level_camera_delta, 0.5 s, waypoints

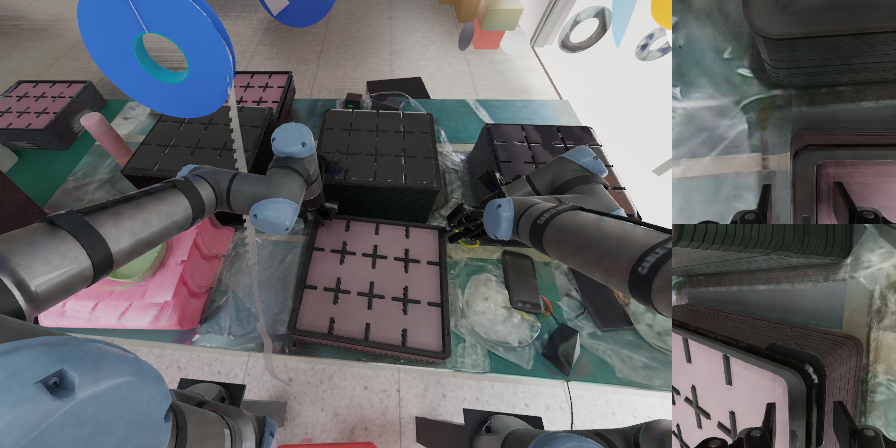R 265 643 369, -65 75 -7, 76 64 -12, 42. L -86 640 423, 1 99 10, 99 0 -15, 45. Camera 750, -4 84 54, 100 4 0

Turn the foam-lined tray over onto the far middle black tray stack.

R497497498503500499492 L503496498502500500456
